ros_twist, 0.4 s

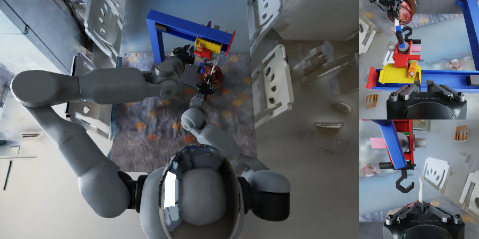R 582 -111 153, 90 -35 -25, -36 -93 0, 6. L 574 -1 392, 80 -32 -51, 35 93 -3, 14. Camera -8 28 1217, 31 1 -95, 2 -100 -1

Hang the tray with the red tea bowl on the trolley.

right_twist: {linear: {x: 0.000, y: 0.000, z: 0.000}, angular: {x: 0.00, y: 0.00, z: 0.00}}
right_gripper: {position: 0.000}
left_twist: {linear: {x: 0.016, y: -0.025, z: 0.001}, angular: {x: 0.02, y: 0.00, z: 0.01}}
left_gripper: {position: 0.012}
